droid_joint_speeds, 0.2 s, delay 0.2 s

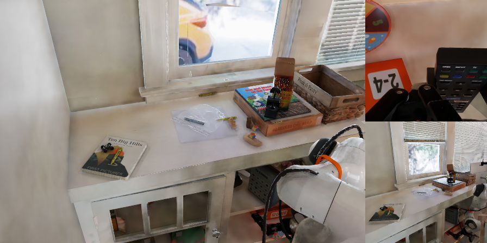R joints -74 97 13 -81 87 146 -146, 330 -336 -578, 69 18 -70, 14 92 37, 45. Camera -165 555 714, 66 -49 -57, -60 -80 0

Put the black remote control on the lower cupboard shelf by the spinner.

[0.06, 0.06, 0.01, 0.09, 0.03, 0.02, 0.04, 0.95]
